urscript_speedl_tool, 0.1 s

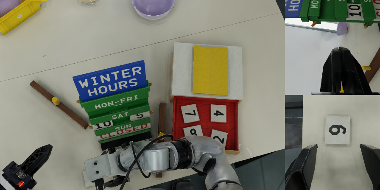R -98 895 87, -55 82 -15, -26 0 96, 57. L -207 744 121, 64 13 76, 6 98 -21, 0. Camera 939, 0 95 31, 100 0 0

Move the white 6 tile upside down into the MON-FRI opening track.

speedl(in_tool([0.003, -0.006, 0.024, -0.02, -0.01, 0.02]), a=5) # right
rq_move(76) # right
speedl(in_tool([0.000, 0.000, 0.000, 0.00, 0.00, 0.00]), a=5) # left
rq_move(255) # left
